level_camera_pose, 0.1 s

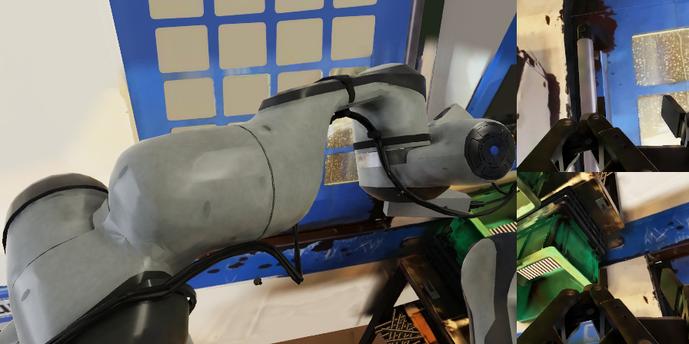R 417 584 351, 10 88 46, -98 -1 21, 53. L 272 528 563, 2 70 71, -100 0 3, 55. Camera 966, 0 71 70, 100 0 0
R604646338510588546402499521053 L568632391502570571400500503055

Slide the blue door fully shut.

L564631387501572569400500502054
